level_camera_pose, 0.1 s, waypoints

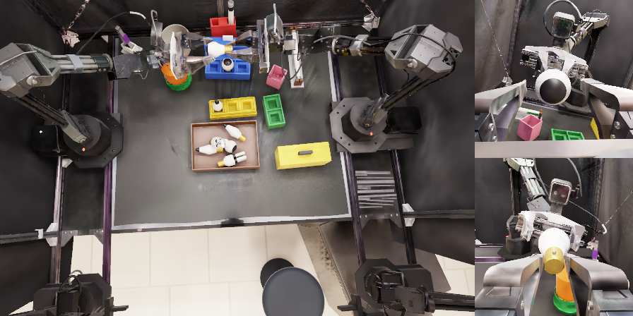R -22 749 464, -100 0 -5, -5 -1 100, 21. L -78 748 461, 98 -15 9, 5 -24 -97, 62. Camera 1020, 0 98 19, 100 0 0
R494687366400500495495499600021 L480687365598485509505476403062

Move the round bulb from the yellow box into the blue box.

R494687366400500494494499600000 L481688365599486509505475403062
